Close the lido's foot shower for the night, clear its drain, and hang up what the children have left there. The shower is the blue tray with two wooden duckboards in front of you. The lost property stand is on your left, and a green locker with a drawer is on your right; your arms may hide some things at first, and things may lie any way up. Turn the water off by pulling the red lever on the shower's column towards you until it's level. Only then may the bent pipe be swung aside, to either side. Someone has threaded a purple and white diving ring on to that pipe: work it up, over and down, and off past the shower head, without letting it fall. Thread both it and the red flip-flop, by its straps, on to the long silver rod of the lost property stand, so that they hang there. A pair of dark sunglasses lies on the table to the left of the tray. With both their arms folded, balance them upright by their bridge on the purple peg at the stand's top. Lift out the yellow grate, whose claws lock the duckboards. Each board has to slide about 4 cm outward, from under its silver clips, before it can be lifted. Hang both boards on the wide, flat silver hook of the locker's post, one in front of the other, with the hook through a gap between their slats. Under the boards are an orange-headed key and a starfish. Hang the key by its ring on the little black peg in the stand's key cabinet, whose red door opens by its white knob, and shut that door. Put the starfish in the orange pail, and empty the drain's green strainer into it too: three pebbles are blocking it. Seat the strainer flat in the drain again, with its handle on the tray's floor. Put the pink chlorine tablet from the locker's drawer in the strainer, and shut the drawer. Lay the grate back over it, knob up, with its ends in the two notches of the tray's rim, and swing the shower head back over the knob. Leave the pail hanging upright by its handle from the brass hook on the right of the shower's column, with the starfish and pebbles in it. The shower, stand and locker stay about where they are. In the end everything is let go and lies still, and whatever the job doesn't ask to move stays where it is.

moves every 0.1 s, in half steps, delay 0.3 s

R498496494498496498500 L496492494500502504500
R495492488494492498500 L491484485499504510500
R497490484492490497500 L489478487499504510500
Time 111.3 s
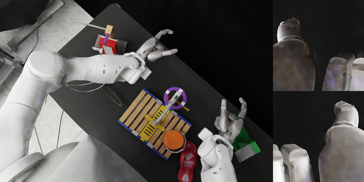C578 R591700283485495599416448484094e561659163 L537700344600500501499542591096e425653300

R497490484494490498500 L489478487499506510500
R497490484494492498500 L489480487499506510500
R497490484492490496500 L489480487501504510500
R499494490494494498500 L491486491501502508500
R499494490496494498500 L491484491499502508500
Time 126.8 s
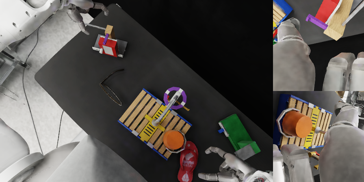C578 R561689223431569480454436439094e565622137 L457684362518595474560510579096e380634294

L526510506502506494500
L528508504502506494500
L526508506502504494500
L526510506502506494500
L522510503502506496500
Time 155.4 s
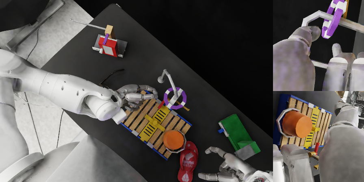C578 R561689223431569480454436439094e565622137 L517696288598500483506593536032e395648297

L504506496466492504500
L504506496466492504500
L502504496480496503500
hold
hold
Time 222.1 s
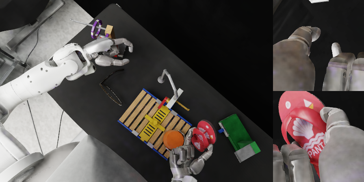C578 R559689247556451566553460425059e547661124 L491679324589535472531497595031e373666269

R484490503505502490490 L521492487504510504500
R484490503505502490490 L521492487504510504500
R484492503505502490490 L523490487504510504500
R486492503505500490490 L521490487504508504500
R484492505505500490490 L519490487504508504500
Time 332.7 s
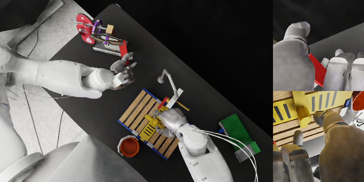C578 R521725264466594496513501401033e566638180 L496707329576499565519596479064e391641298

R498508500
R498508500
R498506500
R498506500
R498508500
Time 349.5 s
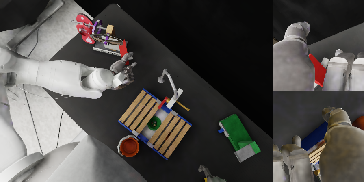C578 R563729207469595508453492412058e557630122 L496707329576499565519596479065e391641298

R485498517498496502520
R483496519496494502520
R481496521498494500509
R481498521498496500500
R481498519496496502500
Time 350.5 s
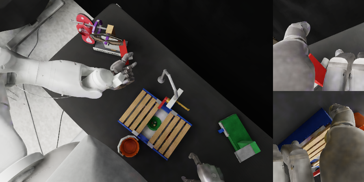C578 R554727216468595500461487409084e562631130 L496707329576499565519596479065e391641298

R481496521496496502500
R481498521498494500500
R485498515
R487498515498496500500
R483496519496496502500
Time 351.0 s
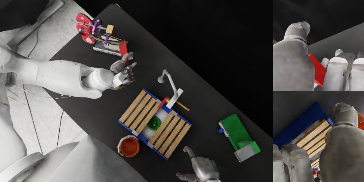C578 R549727222467594496465484408090e564631135 L496707329576499565519596479065e391641298

R481496521496496502500
R481498521498496500500
R481498521498494500500
R481496519496494502500
R481496519
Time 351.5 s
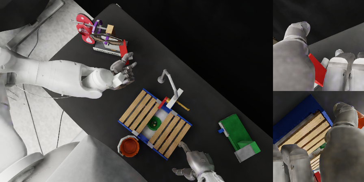C578 R544726227467594493469482407090e566631140 L496707329576499565519596479065e391641298

R483498519498496500500
R483498519496494500500
R481496521496496502500
R481496521498496502500
R481498519498494500500
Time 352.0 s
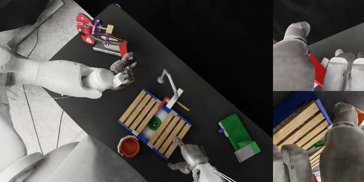C578 R539725232467594488473479406090e568632147 L496707329576499565519596479065e391641298

R481498519496494500500
R481496521
R481496521498496502500
R483498519496494502500
R487498511
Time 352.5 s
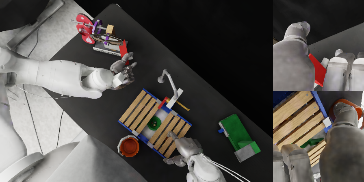C578 R534724237467593484477476406090e569632154 L496707329576499565519596479065e391641298

R489498511
R487498513498498500500
R485498513498496500500
R487498513498496500500
R489500511
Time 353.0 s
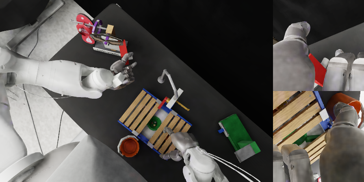C578 R530723241467592481481474405090e569633160 L496707329576499565519596479065e391641298

R491500511498498502500
R491498509
R492498507498498500500
R494500508
R494500508
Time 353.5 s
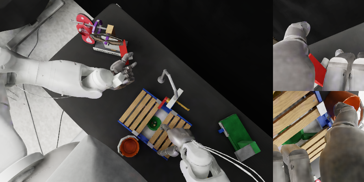C578 R527723244467592479483472405090e569633164 L496707329576499565519596479065e391641298

R494498506500498500500
R494498504
R494500506498498500500
R496500506
R496500506
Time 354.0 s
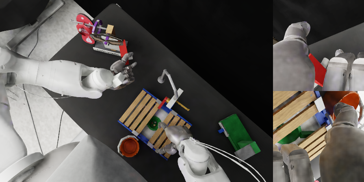C578 R526723246467592478485472405090e569633167 L496707329576499565519596479065e391641298

R496500506500498502500
R494498506
R494498506
R494500506498500500500
R494500504
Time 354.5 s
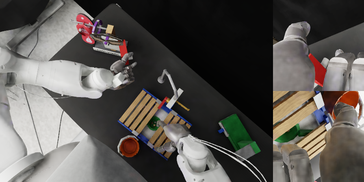C578 R524722248467591477487471405090e569634169 L496707329576499565519596479065e391641298

R496500504
hold
hold
hold
hold
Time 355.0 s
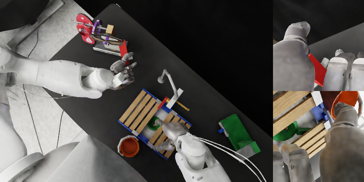C578 R523722249467591476487470405090e568634170 L496707329576499565519596479065e391641298

R502512500
R502524498
R498528498
R498524500
R504522496
R508522493
R508520493
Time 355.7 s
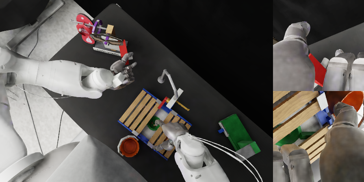C578 R523728248467591476486470406090e568636171 L496707329576499565519596479065e391641298

R513510491
R515502487
R519500485
R521498485
R513498491
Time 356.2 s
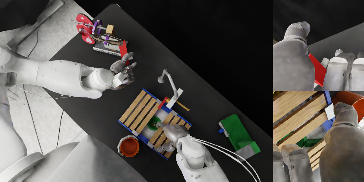C578 R526731246467591476487470406090e568637170 L496707329576499565519596479065e391641298

R513500491
R519500485
R517498487
R517498487
R521500483
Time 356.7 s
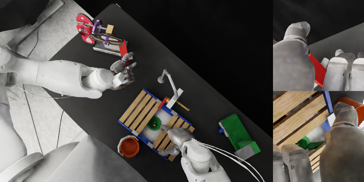C578 R531731242467591476487470406090e569636167 L496707329576499565519596479065e391641298

R517500487
R498500502
R483502513
R479500517
R479500517
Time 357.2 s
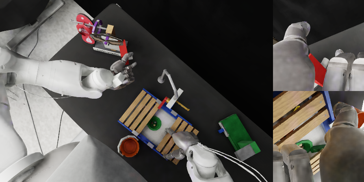C578 R534731240467591476486470406090e569635164 L496707329576499565519596479065e391641298

R477502517
R485502511
R485500511
R481500515
R477500517
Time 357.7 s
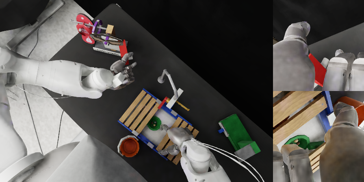C578 R529731244467591476487470405090e568636169 L496707329576499565519596479065e391641298

R477502517
R479502517
R485500511
R485500511
R481500515
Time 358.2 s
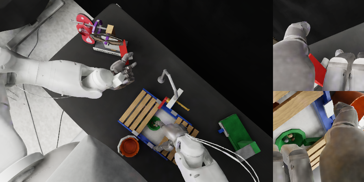C578 R523731249467591476487470405090e567638173 L496707329576499565519596479065e391641298

R479500517
R479500517
R479500515
R477500517
R477498517
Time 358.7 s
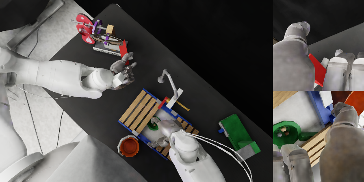C578 R518731252467591476487470405090e566639177 L496707329576499565519596479065e391641298

R479498515
R481500515
R479500515
R479498515
R490500507
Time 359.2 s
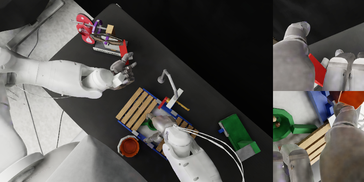C578 R513731257467591476487470405090e565641182 L496707329576499565519596479065e391641298

hold
R506490494
R511480491
R515478491
R510486493
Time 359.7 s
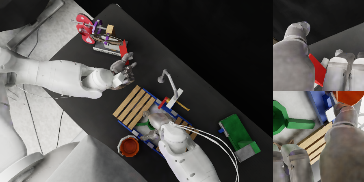C578 R511730258467591476487470405090e564641184 L496707329576499565519596479065e391641298

R506484494
R506476494
R508474497
R508474497
R506480496
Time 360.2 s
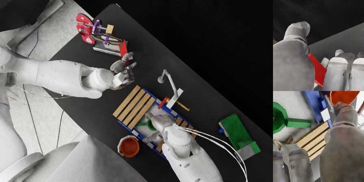C578 R513725256467591476487470406090e566638180 L496707329576499565519596479065e391641298

R502492498
R500498500
hold
hold
R510496495498504502500
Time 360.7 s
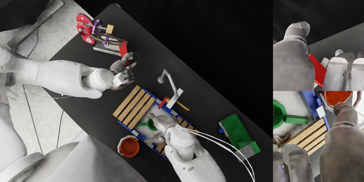C578 R514721255467591476487470406090e567635177 L496707329576499565519596479065e391641298

R521492491498508506500
R525490490497510508500
R523490487496512508500
R523490487496512508500
R518492493498508506500
R519494491498508506500
R521492489497510508500
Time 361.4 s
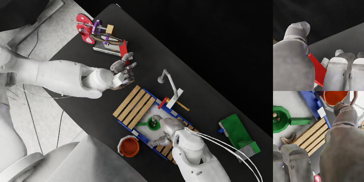C578 R520718252459588476480466408090e568634172 L496707329576499565519596479065e391641298

R523490489497512508500
R523490487497512508500
R523492487497512508500
R523492489495512510489
R525492488495514512489
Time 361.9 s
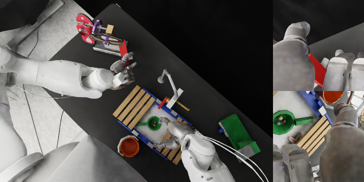C578 R526716250451584479473462411090e569633166 L496707329576499565519596479065e391641298

R525494488495514510500
R523494487495514510500
R523494487497516512488
R525494488495516514488
R525494488495516514500
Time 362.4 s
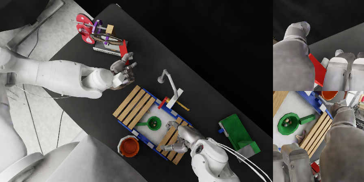C578 R532714247440578482466455417082e569633159 L496707329576499565519596479065e391641298

R519496491497512508500
R519498489495514510486
R521498487493518514485
R525498488495518514500
R514498493497510508500
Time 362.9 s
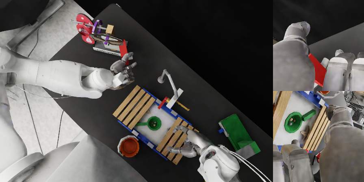C578 R538713244430570489460448424061e569633154 L496707329576499565519596479065e391641298

R515498491495512510489
R521498487493518514489
R523500487495518514500
R523502487495520516492
R523502485493522518491
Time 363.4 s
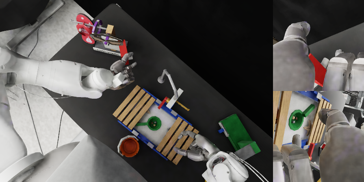C578 R543712241421561496456440434043e568633150 L496707329576499565519596479065e391641298

R521502489493518514500
R521504489493518514496
R521506487493522518495
R517506489495516514500
R517510489495518514500
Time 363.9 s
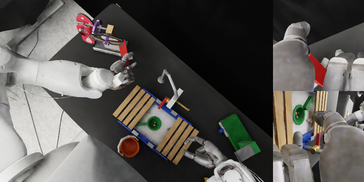C578 R549712238413549509454429446032e567634146 L496707329576499565519596479065e391641298

R519512489493524520500
R513510491493516512500
R511510491495516514500
R517514491493526520500
R517520489491528521500
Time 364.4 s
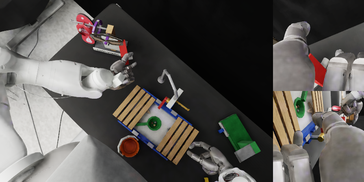C578 R554714235410537522457420458030e566636143 L496707329576499565519596479065e391641298

R515522491491528521500
R510524493491528521500
R508526493491528521500
R504516494495516512500
R504514496495512512500
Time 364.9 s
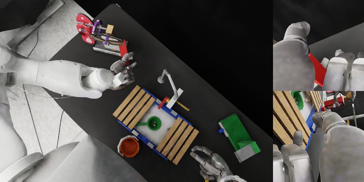C578 R558719233412521543466410475030e566638142 L496707329576499565519596479065e391641298

R506520498493520516500
R502518498495516514500
R502516498495514512500
R500516498495516512500
R500518498495514512500
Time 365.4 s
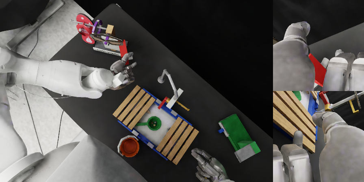C578 R559724232419512557475404485030e565640142 L496707329576499565519596479065e391641298

R500516498495512510500
R500514498495512510500
R502512498496510508500
R500512498497510508500
R500510500497510508500
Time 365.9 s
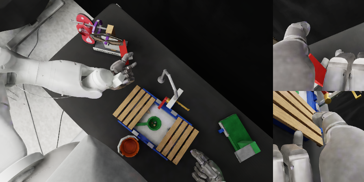C578 R559728232426506567484402491030e565642142 L496707329576499565519596479065e391641298

R502510500498508506500
R502508498498506504500
R500506500498504504500
R500506500498506504500
R500508500498508506500
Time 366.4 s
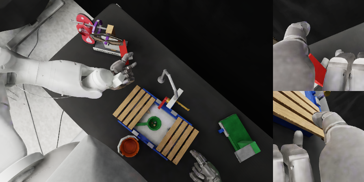C578 R560730232431503572490401495030e564643142 L496707329576499565519596479065e391641298

R502510498498508506500
R500510498498506506500
R500508500498506506500
R500508500498508506500
R502508500498508504500
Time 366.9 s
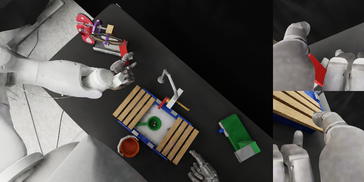C578 R560732231435501576495400497030e564644142 L496707329576499565519596479065e391641298

R502508500498506504500
R500504500
hold
hold
hold
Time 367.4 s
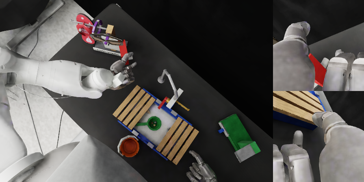C578 R560734231439500580499400499030e564645143 L496707329576499565519596479065e391641298

hold
R496502506
R493504510
R493504512
R493504512
R493504510
R494502508
R496502508
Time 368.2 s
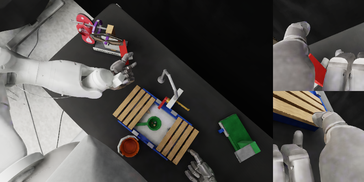C578 R558735233439500580499400499030e564646144 L496707329576499565519596479065e391641298

R496502508
R496502508
R496502506
R498502504
R498500504
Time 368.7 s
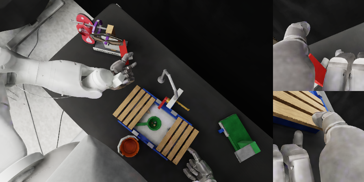C578 R557735235439500580499400499030e564647145 L496707329576499565519596479065e391641298

R496500506
R496500508
R496500508
R496500508
R496500508
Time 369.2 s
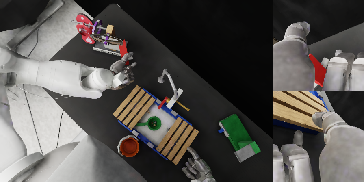C578 R556736236439500580499400499030e564647146 L496707329576499565519596479065e391641298

R496500506
R498498504
R500498502500500500471
R500500502500500500471
hold
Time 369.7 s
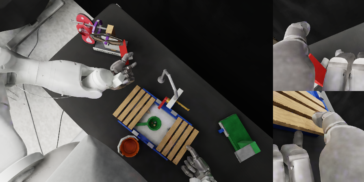C578 R555736238439500580499400499030e564648147 L496707329576499565519596479065e391641298

hold
hold
hold
hold
hold
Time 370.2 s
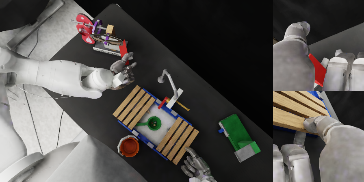C578 R555736238439500580499400499003e564647146 L496707329576499565519596479065e391641298

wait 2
R502488498 L500496494506506496500
R502476498500498498500 L501492486510510493500
R504472498 L499492484510510495500
R504472498 L501492484512512495500
R502482498 L501496490508508495500
R506484494500496494500 L501496492506506496500
R510480493499492490500 L501492488508508495500
R514478493499494490500 L501494486508510495500
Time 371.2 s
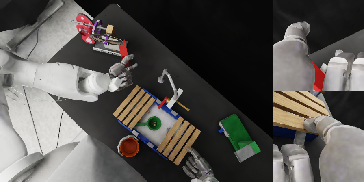C578 R556729238439501579498400499003e565644143 L496705326581489557523596486065e389641297

R514476493499494490500 L501494486508510495500
R515478491499492490500 L499492488510510495500
R517480491499492488500 L499494486510510495500
R517478491499490488500 L501494484510510493500
R517478491499490486500 L501492484512512493500
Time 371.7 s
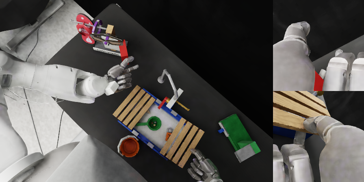C578 R559724236434508575488401500003e565640140 L496703323585480548527596493065e388641297

R517478491499490486500 L501492486512512495500
R512488495499494490500 L501496490506508496500
R510486495499492486500 L501492486508510495500e491508491
R513482491497486480500 L501488480517516491500e489510491
R514482493499488480500 L497492478515516491500
